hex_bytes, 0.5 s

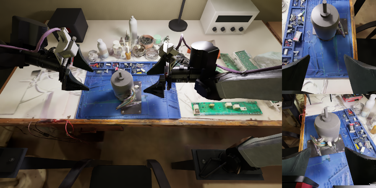R 26 405 289, -97 20 15, 17 5 98, 87. L -203 397 297, 87 49 0, 2 -3 -100, 87. Camera 524, 0 87 50, 100 0 0

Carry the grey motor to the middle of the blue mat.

85880675080C82C7C3000800804802809811807000
